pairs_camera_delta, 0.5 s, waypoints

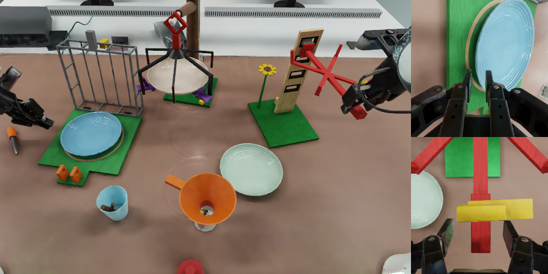R 378 -72 659, -10 42 90, 97 -16 18, 58. L -517 -42 866, 65 47 59, 76 -41 -51, 17. Camera 728, 3 -65 -76

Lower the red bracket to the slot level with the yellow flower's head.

R: position x=+2 y=+4 z=+2 rotation rx=+0.2 ry=+0.0 rz=-0.3 | L: position x=+0 y=+0 z=+0 grip=-1
